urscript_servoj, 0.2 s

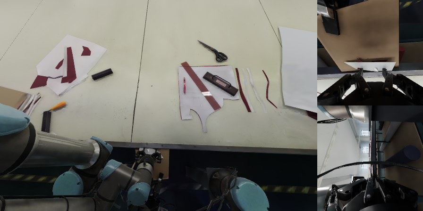R joints 192 -42 111 -70 -151 90, 32 -16 -8, 95 -30 0, 0 -1 -100, 5. L joints -24 -93 156 -141 -59 -113, 164 54 5, 54 -3 -84, 7 100 0, 68. Camera 122 -10 794, 39 3 -92, 4 -100 -1
servoj([3.3505, -0.7262, 1.9445, -1.2172, -2.6284, 1.5685]) # right
rq_move(242) # right
servoj([-0.4149, -1.6202, 2.7204, -2.4567, -1.0368, -1.9701]) # left
rq_move(58) # left

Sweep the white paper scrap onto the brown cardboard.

rq_move(255) # right
servoj([-0.4077, -1.6280, 2.7196, -2.4680, -1.0610, -1.9571]) # left
rq_move(59) # left
